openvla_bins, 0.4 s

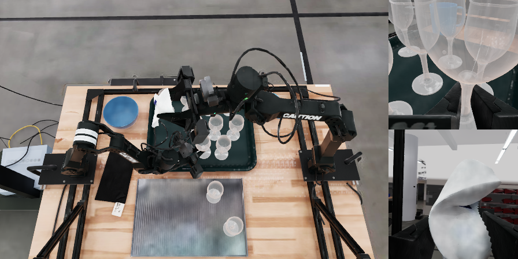R -75 -49 586, -94 11 -32, -23 -90 37, 39. L 35 76 1028, 84 -30 45, 48 79 -38, 8. Camera 1047, -1 -42 -91

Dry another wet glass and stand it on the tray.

128 128 128 128 128 128 112 125 130 140 126 124 131 0
